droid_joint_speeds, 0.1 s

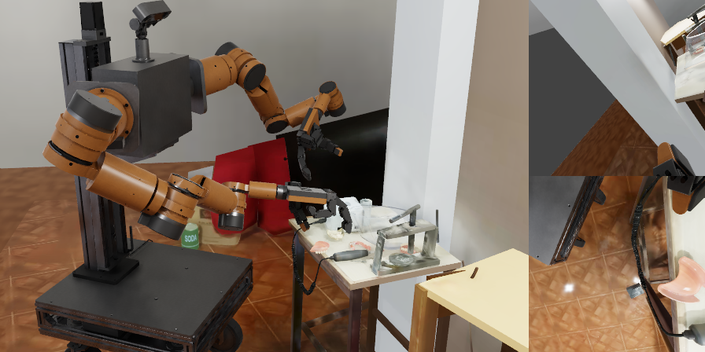R joints 151 -106 -13 34 -24 -59 -71, 503 34 42, 2 0 -100, -97 23 -2, 106, tips -95 -61 159, -144 -171 147, -121 -194 144, -37 -90 43, -18 -109 35. L joints -70 -53 -153 93 -110 -126 -16, 428 510 137, 93 -3 -37, -3 -100 1, 151, tips -94 46 167, -183 208 115, -159 231 111, -37 91 42, -19 109 35. Camera 940 -1679 864, -32 88 -34, 94 34 0

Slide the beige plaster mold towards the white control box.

[0.01, 0.01, -0.03, -0.08, 0.01, 0.20, 0.06, 0.30, 0.000, 0.000, 0.000, 0.000, 0.000, 0.000, 0.000, 0.000, 0.000, 0.000, 0.000, 0.000, 0.000, 0.000, 0.000, 0.00, 0.00, 0.00, 0.00, 0.00, 0.00, 0.00, 0.00, 0.000, 0.000, 0.000, 0.000, 0.000, 0.000, 0.000, 0.000, 0.000, 0.000, 0.000, 0.000, 0.000, 0.000, 0.000]
